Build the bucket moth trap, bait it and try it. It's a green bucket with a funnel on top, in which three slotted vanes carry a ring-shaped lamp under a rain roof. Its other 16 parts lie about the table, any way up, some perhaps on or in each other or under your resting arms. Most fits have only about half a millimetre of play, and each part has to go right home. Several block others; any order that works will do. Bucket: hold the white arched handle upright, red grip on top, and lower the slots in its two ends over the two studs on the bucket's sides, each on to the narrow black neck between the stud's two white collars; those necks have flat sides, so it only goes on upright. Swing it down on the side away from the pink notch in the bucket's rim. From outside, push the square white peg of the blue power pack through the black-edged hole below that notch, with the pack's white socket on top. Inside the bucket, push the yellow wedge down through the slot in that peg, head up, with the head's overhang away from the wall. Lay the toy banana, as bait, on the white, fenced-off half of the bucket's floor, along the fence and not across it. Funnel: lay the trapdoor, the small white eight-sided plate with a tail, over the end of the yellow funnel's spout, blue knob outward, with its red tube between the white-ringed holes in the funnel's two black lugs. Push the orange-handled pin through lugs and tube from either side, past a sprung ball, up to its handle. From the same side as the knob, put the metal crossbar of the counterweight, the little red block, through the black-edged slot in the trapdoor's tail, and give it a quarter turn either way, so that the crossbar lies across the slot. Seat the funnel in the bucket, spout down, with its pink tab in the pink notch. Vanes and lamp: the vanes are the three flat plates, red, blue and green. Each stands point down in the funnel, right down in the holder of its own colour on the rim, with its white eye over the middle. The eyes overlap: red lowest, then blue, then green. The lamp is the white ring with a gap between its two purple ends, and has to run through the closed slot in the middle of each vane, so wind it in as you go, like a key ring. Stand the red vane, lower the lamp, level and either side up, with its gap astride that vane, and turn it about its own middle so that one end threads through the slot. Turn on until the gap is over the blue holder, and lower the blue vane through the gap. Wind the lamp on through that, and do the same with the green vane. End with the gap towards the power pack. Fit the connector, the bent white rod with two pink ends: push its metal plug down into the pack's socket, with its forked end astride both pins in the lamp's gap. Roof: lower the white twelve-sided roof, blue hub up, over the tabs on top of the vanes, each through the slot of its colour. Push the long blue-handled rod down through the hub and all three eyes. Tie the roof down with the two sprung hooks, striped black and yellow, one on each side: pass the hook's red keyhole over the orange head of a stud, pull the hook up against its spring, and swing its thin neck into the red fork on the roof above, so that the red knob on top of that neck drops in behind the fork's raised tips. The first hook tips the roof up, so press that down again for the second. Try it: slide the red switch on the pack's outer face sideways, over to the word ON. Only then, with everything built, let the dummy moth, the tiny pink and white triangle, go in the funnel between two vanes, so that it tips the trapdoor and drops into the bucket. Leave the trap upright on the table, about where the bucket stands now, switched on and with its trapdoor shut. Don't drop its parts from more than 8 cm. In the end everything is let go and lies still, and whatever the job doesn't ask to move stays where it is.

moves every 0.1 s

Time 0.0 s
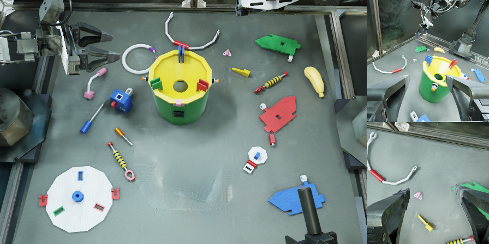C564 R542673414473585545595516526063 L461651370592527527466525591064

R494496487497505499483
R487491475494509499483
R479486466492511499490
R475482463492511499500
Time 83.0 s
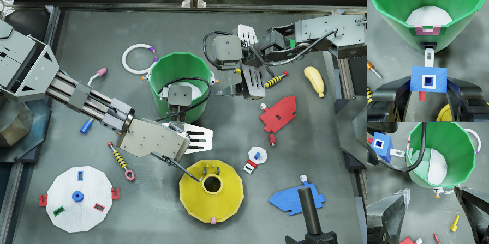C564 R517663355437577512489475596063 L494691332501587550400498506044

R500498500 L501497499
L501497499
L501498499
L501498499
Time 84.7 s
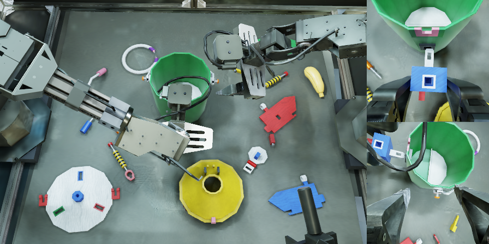C564 R516662354437576512489475596063 L494690331502587549400499506044

L498501504
L498501504
L499501504
L500500505
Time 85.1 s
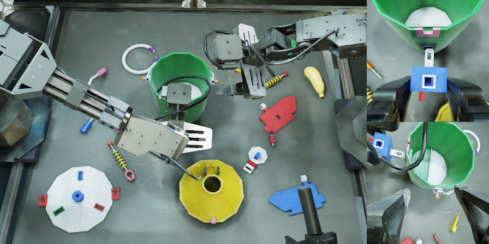C564 R516662354437576512489475596063 L494690332502587549400499506044

L500501505
L500500505
L500501505
L500501506
L499500506
L499500506
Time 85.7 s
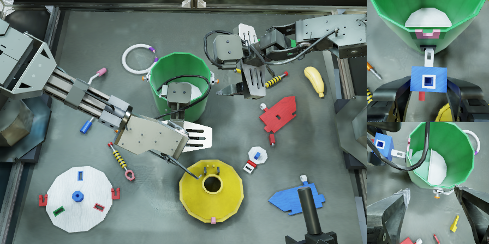C564 R516662354437576512489475596063 L494690332502587549400499506044

L500501505
L500500506
L500500506
L500500506
L500500506
L500500505
L501500502
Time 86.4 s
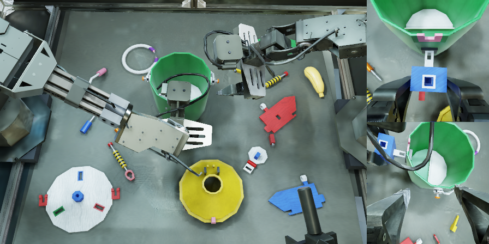C564 R516662354437576512489475596063 L494690333502587549400499505044

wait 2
L501500503
L501500504
L501500505
L501500507
L501500508
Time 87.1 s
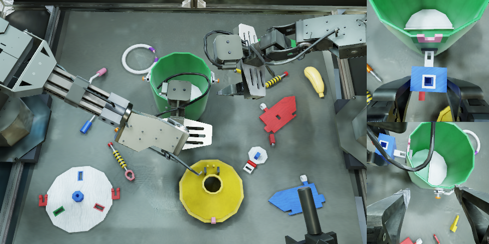C564 R516662354437576512489475596063 L494690334502587549400499506044

L500500511
L500500511
L500500513
L500500514
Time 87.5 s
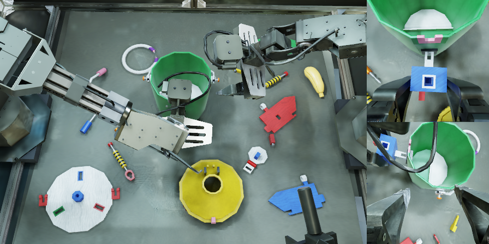C564 R516662354437576512489475596063 L495690334503587548400500507044

L499500515
L500500515
L500500515
L500500515
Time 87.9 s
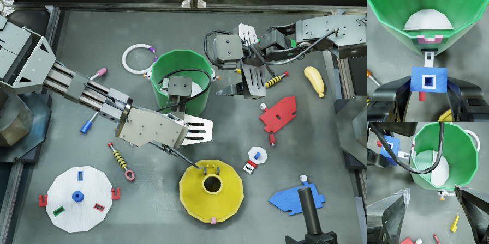C564 R516662354437576512489475596063 L495690336503588548400500507044

L499500515
L499500514
L499500515
L499500513
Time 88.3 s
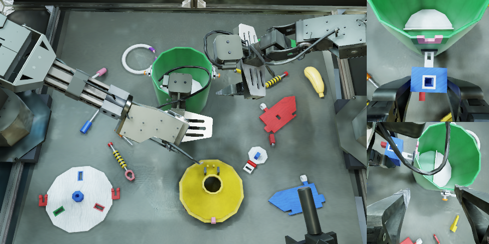C564 R516662354437576512489475596063 L495690338503587548400500507044

L499500511
L499500510
L498501508
L499500508
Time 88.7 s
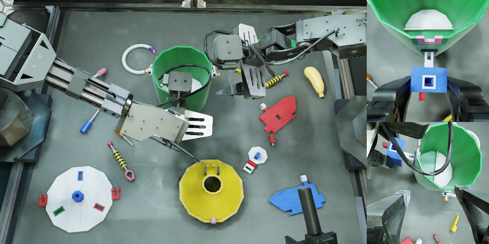C564 R516662354437576512489475596063 L495690339503587548400500506044

L499500507
L500499506
L500500503
hold
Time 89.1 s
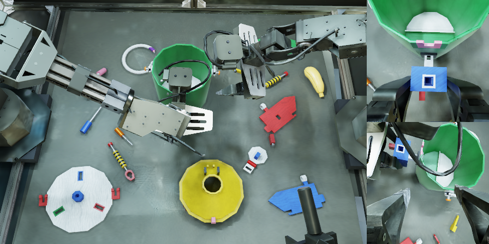C564 R516662354437576512489475596063 L495690342502587549400500505044

L499500496
L500500493
L500501494
L500501495
L500501495
L500501495
L500501494
R498502505501495502460 L499501495
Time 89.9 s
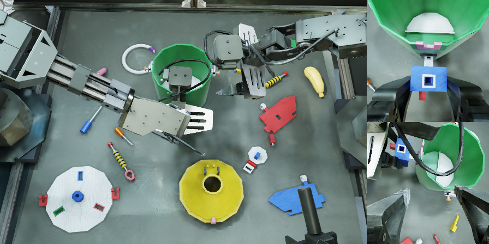C564 R516662354436576512487475596056 L495690342502587549400499504044

R496505511502490503460 L499501496
R495503517501488505460 L499501496
R494501519499489505479 L500500495
R493496519499489506492 L500500496
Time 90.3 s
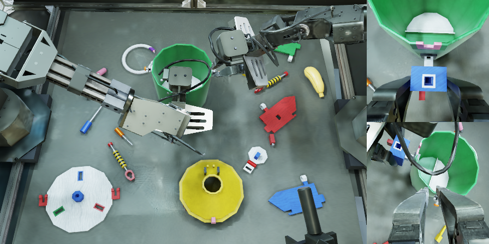C564 R515662360431573504471469591009 L495690342502587549400499504044

R491494519499488506500 L500500497
R489489521499485508500 L500500497
R488485524499484509500 L500500497
R487483525499484509500 L500500497
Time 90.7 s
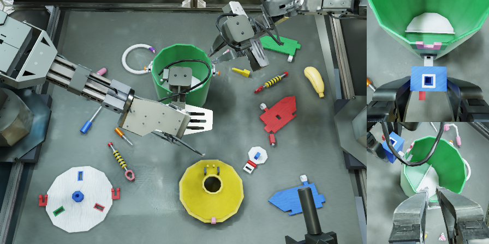C564 R514660367427568493457463583009 L495690342502587549400499505044

R487483524499483509500 L500501497
R488482523500482509500 L500500498
R488482523500481509500 L500500498
R488483523500481508500
